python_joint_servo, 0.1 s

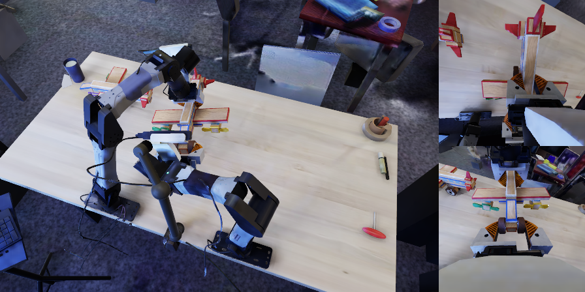R joints 78 82 54 -29 59 40, 220 35 176, 89 10 -44, 21 -96 20, 75. L joints -23 109 112 -75 1 -37, 393 76 201, 29 -13 -95, 20 -96 19, 31. Camera -246 -248 1037, 51 17 -85, 32 -95 0
right.servo_j([1.370, 1.427, 0.951, -0.506, 1.029, 0.705])
right.gripper.move(0.075)
left.servo_j([-0.396, 1.907, 1.963, -1.306, 0.009, -0.642])
left.gripper.move(0.031)

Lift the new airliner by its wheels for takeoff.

right.servo_j([1.339, 1.456, 0.879, -0.436, 0.988, 0.667])
right.gripper.move(0.035)
left.servo_j([-0.404, 1.899, 1.967, -1.400, 0.065, -0.638])
left.gripper.move(0.000)
